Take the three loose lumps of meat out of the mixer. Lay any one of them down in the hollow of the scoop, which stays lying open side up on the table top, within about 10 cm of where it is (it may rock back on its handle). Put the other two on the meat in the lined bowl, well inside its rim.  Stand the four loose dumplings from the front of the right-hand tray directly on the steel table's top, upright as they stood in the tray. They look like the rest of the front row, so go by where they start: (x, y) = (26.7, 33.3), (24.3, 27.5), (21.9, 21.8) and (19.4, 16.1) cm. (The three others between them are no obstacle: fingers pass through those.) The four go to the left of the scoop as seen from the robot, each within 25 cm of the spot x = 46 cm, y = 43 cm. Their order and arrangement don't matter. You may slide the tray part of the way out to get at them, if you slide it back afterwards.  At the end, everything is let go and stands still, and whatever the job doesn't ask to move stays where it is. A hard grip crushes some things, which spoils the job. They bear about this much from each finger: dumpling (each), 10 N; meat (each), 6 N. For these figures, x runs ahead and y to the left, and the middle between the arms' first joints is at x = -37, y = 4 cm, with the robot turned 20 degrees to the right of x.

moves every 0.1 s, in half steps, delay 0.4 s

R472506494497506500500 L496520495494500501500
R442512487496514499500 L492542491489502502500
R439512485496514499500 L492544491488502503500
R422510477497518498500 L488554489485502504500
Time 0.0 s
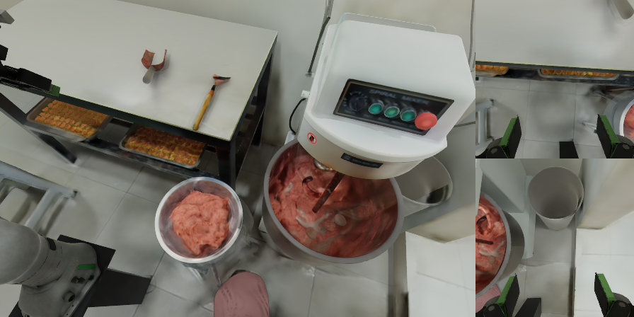C558 R675600286512588545597500474087e590547164 L379599362511588547597500477087e360555213

R412510467498522499500 L484560488482504504500
R402512465498526499500 L481568486481504506500
R418508469500520497500 L480554490484504505500
R417510471501522498500 L479556492485504507500
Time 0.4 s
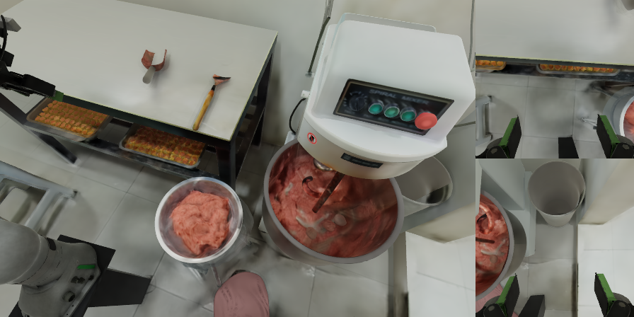C558 R670603287513590542596500470087e588548163 L379604361511589543597499477087e360555213

R414514471500524500500 L477560491484504508500
R404520472500528500500 L474568488481504509500
R423514476501522498500 L474554491486504509500
R423518476501524498500 L472556491486504509500
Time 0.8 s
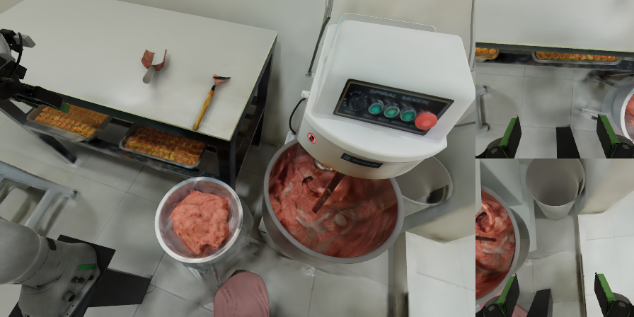C558 R658605284518591537592498461087e580554160 L378613359511593536597498477087e360552216

R421522476502526501500 L472560491486506509500
R411526476500530500500 L468568489483506510500
R430520481501524498500 L470556493487504508500
R427524484501524498500 L471558496488504509500
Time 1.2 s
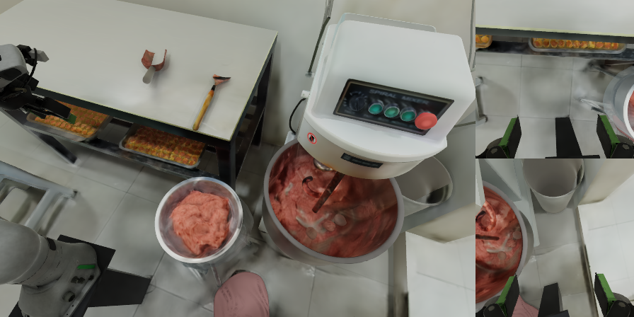C558 R646608282522592532587496452087e573560156 L378622357510596528597497476087e360549219

R421530486503528500500 L472560497488504509500
R410536488500530500500 L471568496486506509500
R428528489501524498500 L472556497488504509500
R432532492501526498500 L473560500488504509500
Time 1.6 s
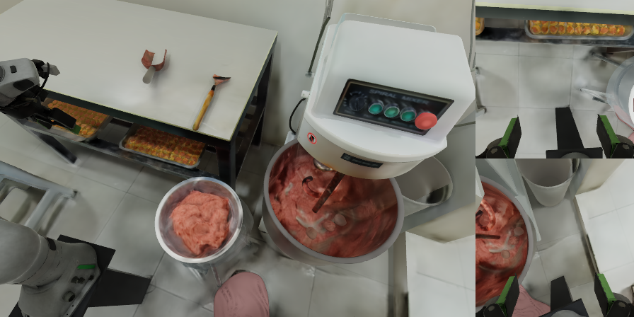C558 R636612280526593527581495441087e569566153 L376630354509598519597496475087e360545223

R430538493503528500500 L474562498488506509500
R422548495500532500500 L474570495488506509500
R438538494501526498500 L474558498491506508500
R441542496501526498473 L474560498491504508460
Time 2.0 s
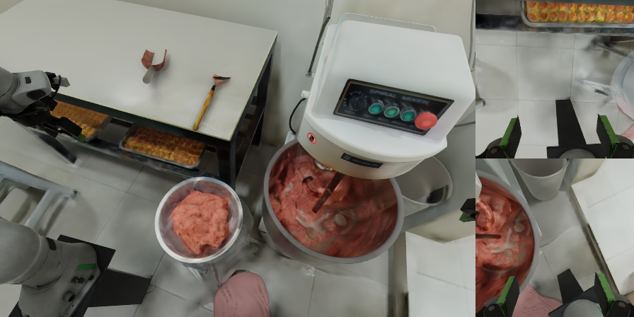C558 R625618279529593521573493432087e567570152 L375639353507599512597496475087e361542229

R437548501502528501473 L475564497491506508460
R428558504498532503473 L475572497490506507460
R443548503498526503490 L477560498492506507467
R442554507495526504500 L478562499492506507483
